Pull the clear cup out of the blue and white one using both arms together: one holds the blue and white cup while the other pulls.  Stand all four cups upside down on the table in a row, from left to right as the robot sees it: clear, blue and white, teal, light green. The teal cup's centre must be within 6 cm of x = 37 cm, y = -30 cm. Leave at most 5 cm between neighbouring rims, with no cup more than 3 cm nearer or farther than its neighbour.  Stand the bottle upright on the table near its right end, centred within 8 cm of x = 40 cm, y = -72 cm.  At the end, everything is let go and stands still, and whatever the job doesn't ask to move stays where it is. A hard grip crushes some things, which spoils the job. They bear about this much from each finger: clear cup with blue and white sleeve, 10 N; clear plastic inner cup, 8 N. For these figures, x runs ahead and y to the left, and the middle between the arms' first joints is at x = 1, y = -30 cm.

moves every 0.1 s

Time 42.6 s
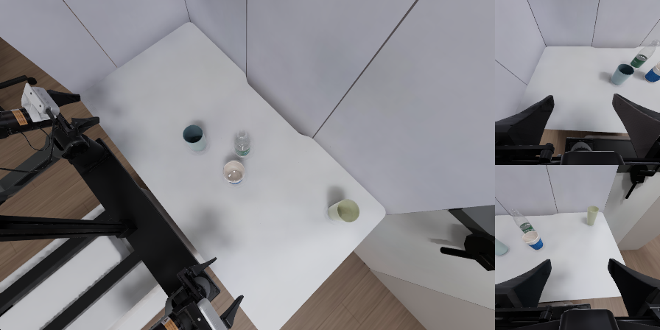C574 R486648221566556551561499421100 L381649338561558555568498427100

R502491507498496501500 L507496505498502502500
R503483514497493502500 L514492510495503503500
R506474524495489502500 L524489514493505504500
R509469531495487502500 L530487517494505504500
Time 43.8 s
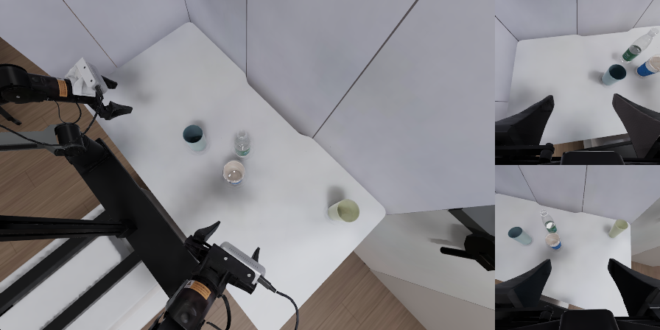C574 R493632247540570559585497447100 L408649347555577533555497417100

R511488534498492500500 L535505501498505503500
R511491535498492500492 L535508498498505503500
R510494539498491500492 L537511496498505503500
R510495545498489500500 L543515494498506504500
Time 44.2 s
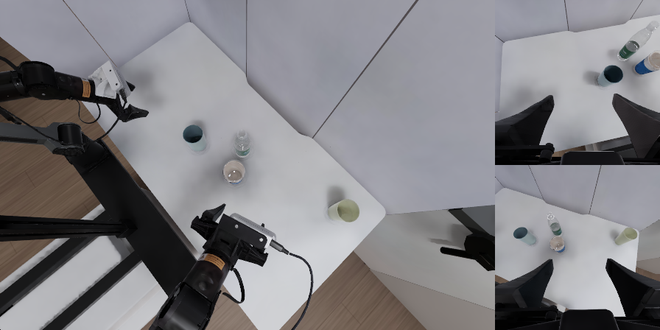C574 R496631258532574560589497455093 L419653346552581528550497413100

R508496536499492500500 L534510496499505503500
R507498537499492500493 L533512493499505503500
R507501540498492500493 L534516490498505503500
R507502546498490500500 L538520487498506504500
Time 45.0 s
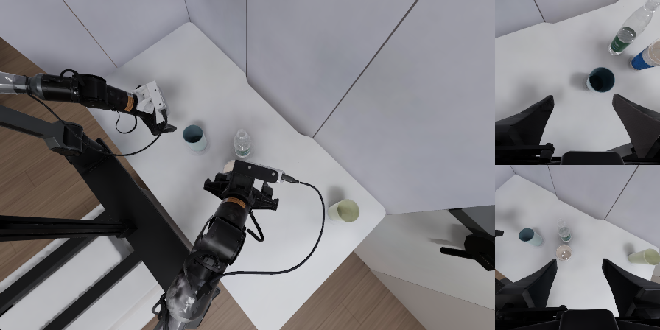C574 R499636282518579558596499472079 L437666339545587519539500408100

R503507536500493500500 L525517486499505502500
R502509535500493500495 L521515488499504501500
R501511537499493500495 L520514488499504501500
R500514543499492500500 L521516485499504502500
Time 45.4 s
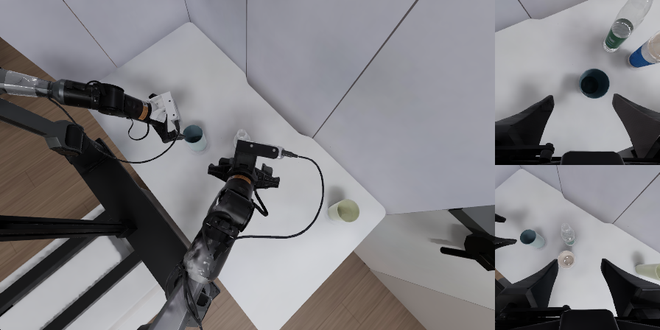C574 R499640293512581557598500479075 L443672335543589516534500406100

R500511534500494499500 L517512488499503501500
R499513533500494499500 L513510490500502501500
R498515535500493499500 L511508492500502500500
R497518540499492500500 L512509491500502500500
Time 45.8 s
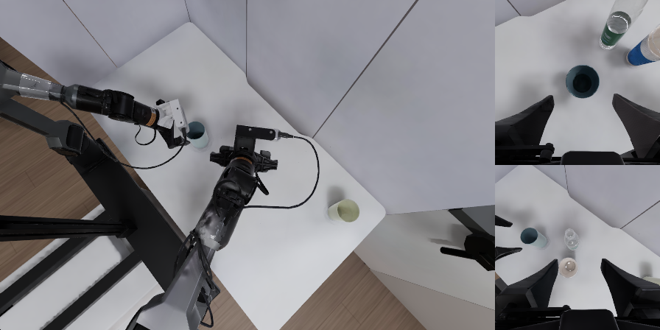C574 R498646303507583555599500486075 L446676332541590514532501405100

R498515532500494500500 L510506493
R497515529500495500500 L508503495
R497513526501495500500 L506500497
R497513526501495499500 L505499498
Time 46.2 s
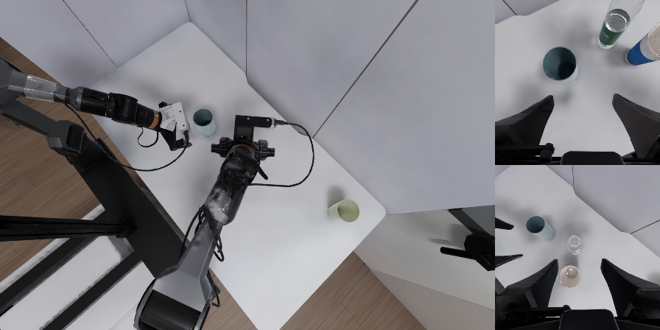C574 R497653311503584554600502492075 L447677331541590514531501405100

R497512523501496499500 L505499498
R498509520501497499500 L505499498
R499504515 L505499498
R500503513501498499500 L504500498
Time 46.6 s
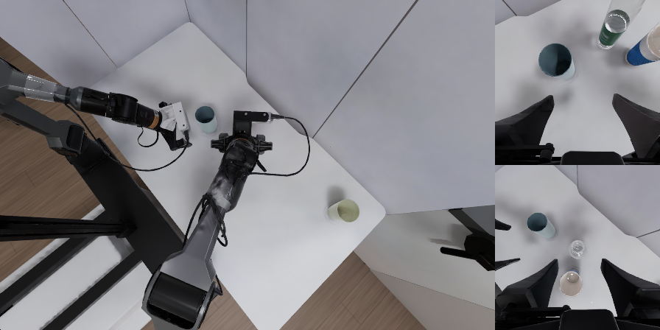C574 R496657316501585553600502495075 L447677331541590514531501405100

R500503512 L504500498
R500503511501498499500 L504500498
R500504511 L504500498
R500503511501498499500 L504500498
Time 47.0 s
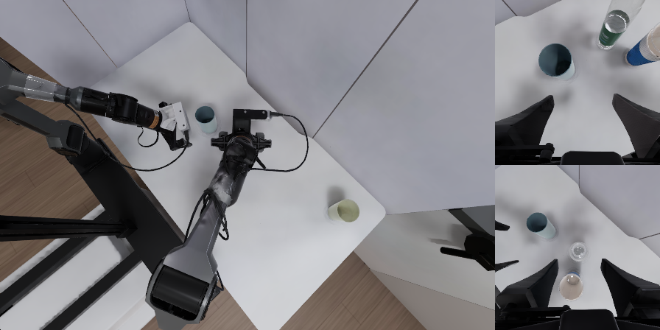C574 R495659318500585552600502496075 L447677331541590514531501405100

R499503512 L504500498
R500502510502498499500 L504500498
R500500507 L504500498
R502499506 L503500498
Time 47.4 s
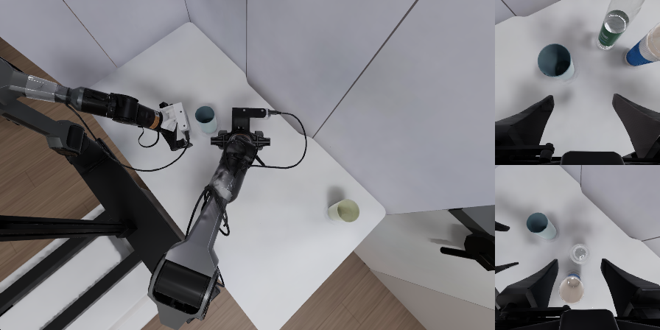C574 R495660319499585552600502498075 L448677331542590514531501405100

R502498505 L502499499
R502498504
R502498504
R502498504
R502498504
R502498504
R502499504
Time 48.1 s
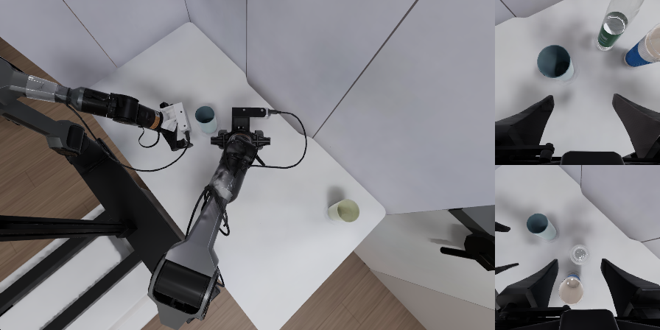C574 R495660320500585553600502498075 L448677331542590514531500405100

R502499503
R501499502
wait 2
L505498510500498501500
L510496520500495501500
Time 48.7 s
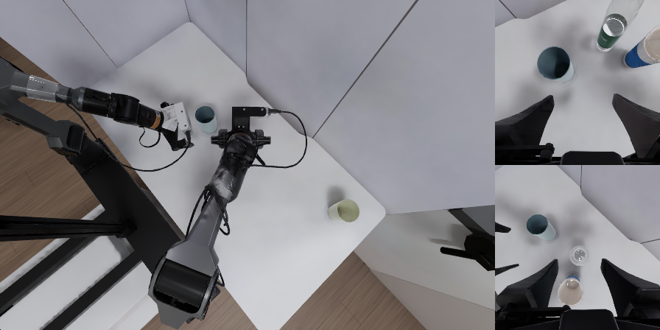C574 R495659320500585553600501498075 L449677331542589514531500405100

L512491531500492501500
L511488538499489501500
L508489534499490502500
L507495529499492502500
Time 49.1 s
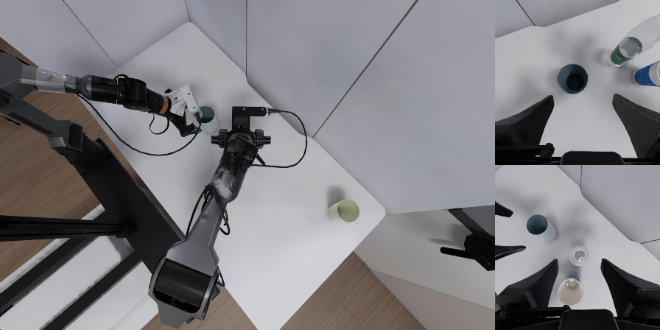C574 R495659320500585553600501498075 L455672342541589519541500409100

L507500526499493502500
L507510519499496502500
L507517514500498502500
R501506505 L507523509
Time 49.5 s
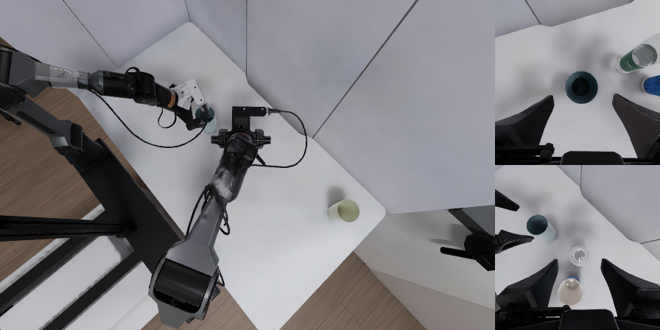C574 R495659320500585553600501498075 L458676348539590520545500411100

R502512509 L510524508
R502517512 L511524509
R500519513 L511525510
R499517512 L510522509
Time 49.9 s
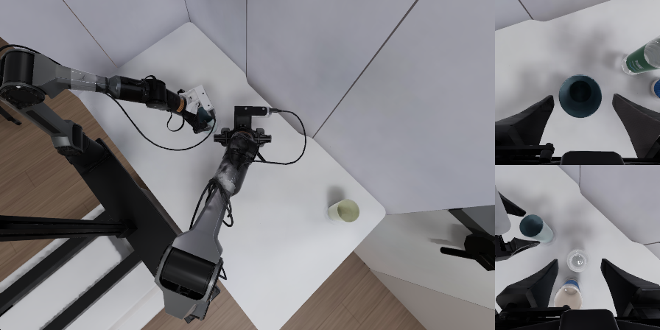C574 R496665324500585553600501498075 L461684349538590519544501410100

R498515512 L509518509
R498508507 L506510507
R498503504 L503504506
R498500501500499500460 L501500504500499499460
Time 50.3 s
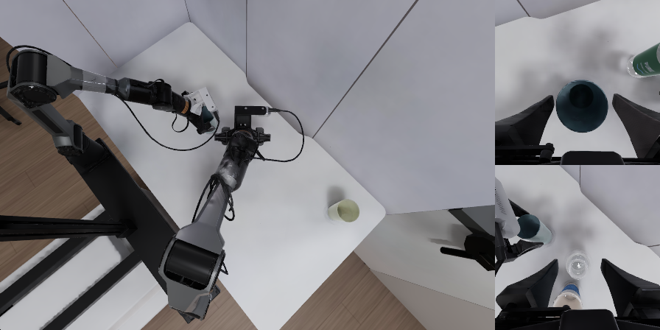C574 R496668326500585553600501498067 L463688350538590520544501410093

R498499501500499500460 L500499504500498499460
R498499501500499500460 L499499504500498499460
R498500500500500500460 L499499504500499499460
R498501499500500500472 L499500503500499500460
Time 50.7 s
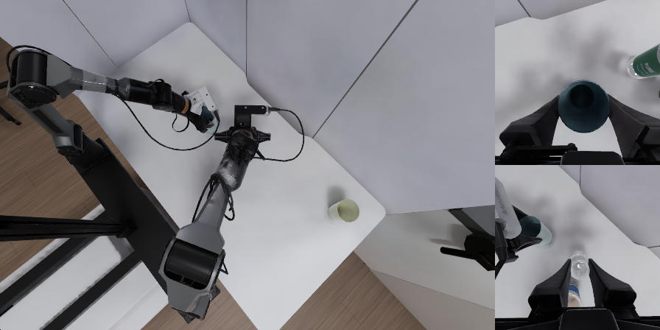C574 R496668326500585553600501498028 L463688350539590520545500411071

R498501499499500500472 L499500503500499500460
R498501499499500500472 L498500503
R498490499 L499488503
R499480499 L499477503
R505475492500503500490 L499464500496498499490
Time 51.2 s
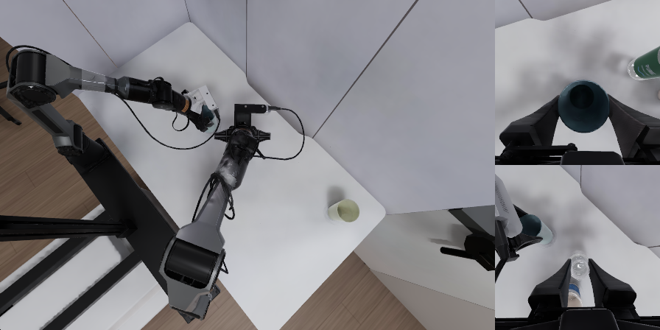C574 R496667326499585552600502498028 L463686351538590520546501411071

R511472485501506500490 L500453497492496498490
R511477486501506500490 L499462497493496498490
R518480478501509499490 L499467495490495498490
R524485470500513499490 L499469494487493498490
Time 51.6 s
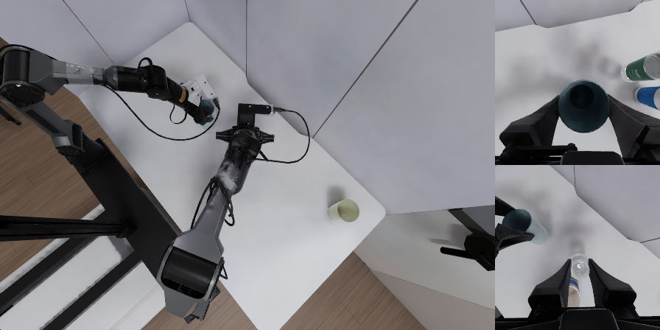C574 R499662322502585552600502492028 L465675349539591514550492414071

R525487467500514499490 L499470493486493498490
R527488465501515499490 L501469492485493496490
R529488465502516499490 L500471491484493496490
R527488468503515498490 L500474491485493496490
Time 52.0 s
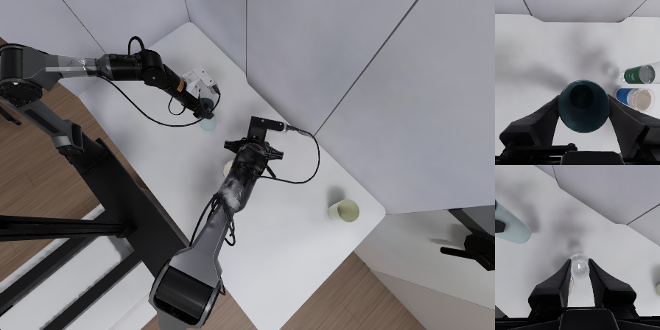C574 R507661311510587549597503476028 L466667346540592502557477421071

R528488467503516498490 L501475491484493497490
R528488465503516498490 L501475491484492496490
R526489467503515498490 L501477491484492496490
R527489465503515497490 L501478490484492496490
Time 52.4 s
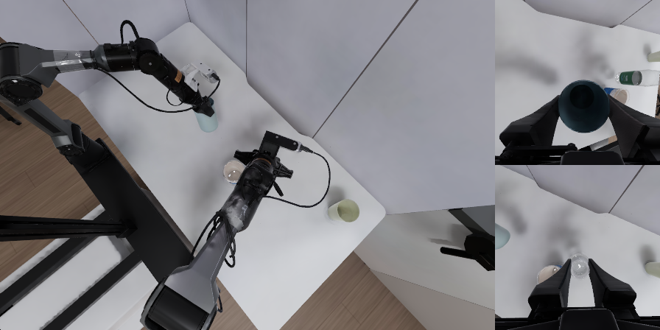C574 R514661301518587547592502461028 L467661344543590491562463430071

R527489464503516497490 L501478490483492496490
R525489466502515497490 L501478490484492497490
R525489465502516498490 L501479490484492496490
R526489463502516498490 L502479490483491496490
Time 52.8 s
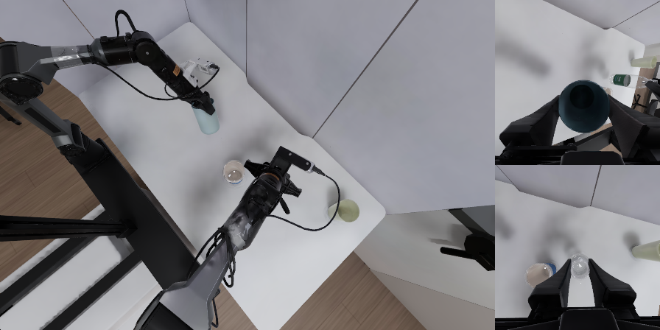C574 R522660290526586543584501446028 L468657341546586480566451443071

R524489465502515498490 L502480490484492496490
R524489463502515497490 L502480490483492496490
R524489462502515497490 L502480490483492496490
R522490463502514497490 L501481490484492496490
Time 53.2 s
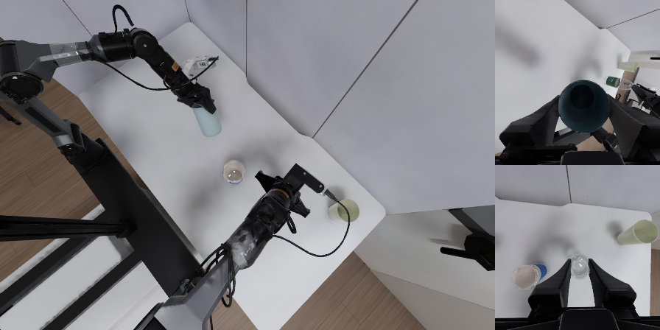C574 R529659278533586538574501433028 L469653338551581470570441459071

R523489463502514497490 L501481490484492496490
R523489461502514497490 L501481489483492496490
R521490464501513497490 L500484489484493496490
R521491462501514497490 L499486488483492497490
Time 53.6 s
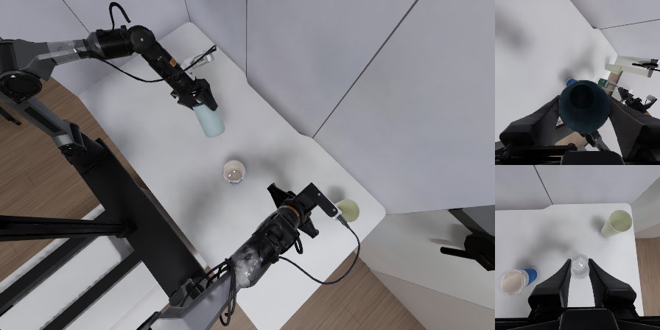C574 R536658267539586533564501423028 L471649336557574463570433475071

R521492460501514498490 L499487488482492497490
R520492462501513498490 L500487490483492497490
R520495461501513498490 L500487490483492496490
R519497461501513498490 L501486490482491496490
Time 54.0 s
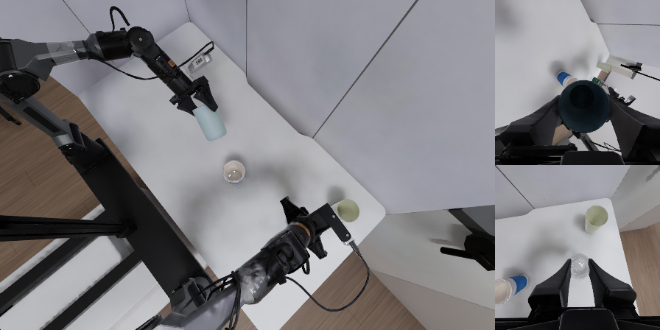C574 R543658255543586527552501414028 L472646332561565455570429493071

R516498465501511498490 L501487492484492496490
R513504473501508498490 L502487492482490495490
R510508480501506497490 L502487491481490495490
R506507488501504497490 L501488493485492496490
